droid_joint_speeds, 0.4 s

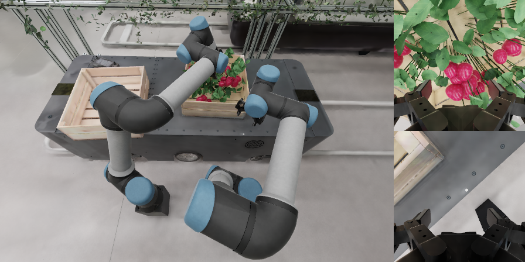R joints -205 -116 116 -89 -90 19, 331 -254 142, 0 1 -100, -69 -72 0, 85. L joints -216 -68 68 -108 -110 -97, 614 -130 198, 3 -44 -90, 85 -46 26, 84. Camera -151 9 832, 51 -2 -86, 0 -100 2

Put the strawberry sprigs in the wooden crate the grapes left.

[0.00, 0.00, 0.00, 0.00, 0.00, 0.00, 0.00, -0.03, 0.04, 0.09, -0.14, 0.01, -0.03, 0.00]
